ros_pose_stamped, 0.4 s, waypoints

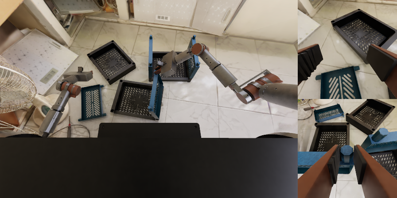R 629 -51 266, 7 66 -75, 99 -15 -4, 20. L 661 465 199, 74 1 -67, 1 -100 -1, 72. Base. Head 0 68. Camera 154 -1 941, 37 1 -93, 0 -100 0
right_pose: {position: {x: 0.6294, y: -0.0513, z: 0.2661}, orientation: {x: -0.712, y: -0.605, z: -0.259, w: 0.245}}
right_gripper: {position: 0.0199}
left_pose: {position: {x: 0.6608, y: 0.4648, z: 0.1987}, orientation: {x: -0.913, y: -0.001, z: -0.408, w: 0.007}}
left_gripper: {position: 0.0719}
base: {forward: 0.0000, left: 0.0000, turn_left: 0.000}
head: {pan: 0.000, tilt: 1.188}

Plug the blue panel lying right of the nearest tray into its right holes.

right_pose: {position: {x: 0.6218, y: -0.0541, z: 0.2637}, orientation: {x: -0.706, y: -0.602, z: -0.285, w: 0.242}}
right_gripper: {position: 0.0000}
left_pose: {position: {x: 0.6609, y: 0.4648, z: 0.1988}, orientation: {x: -0.913, y: 0.000, z: -0.408, w: 0.007}}
head: {pan: 0.000, tilt: 1.186}
